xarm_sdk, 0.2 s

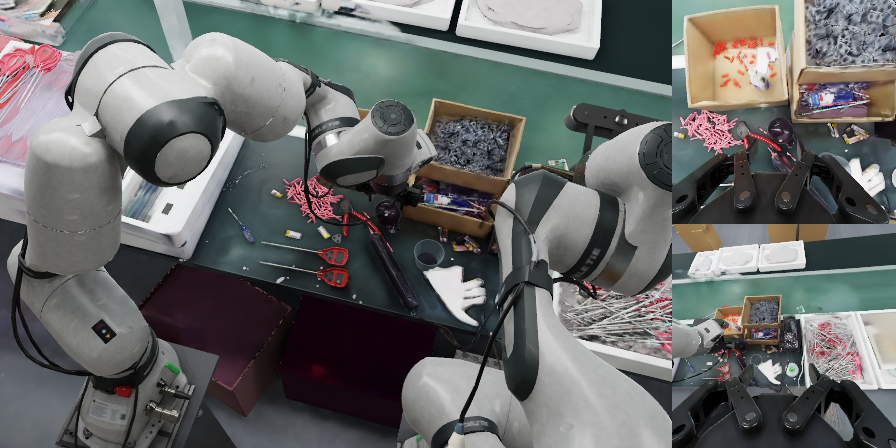R 350 -357 404, 49 3 -87, -1 -100 -4, 89. L 472 -69 97, 21 -1 -98, -7 -100 -1, 67. Camera -240 -148 1151, 51 14 -85, 26 -96 0
right.set_servo_cartesian([349.5, -356.7, 403.9, -177.4, -29.3, -1.6])
right.set_gripper_position(850)
left.set_servo_cartesian([471.7, -69.4, 97.4, -179.7, -12.0, -4.0])
left.set_gripper_position(642)

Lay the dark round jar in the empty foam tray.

left.set_servo_cartesian([481.3, -70.7, 61.0, -179.8, -11.5, -3.0])
left.set_gripper_position(740)
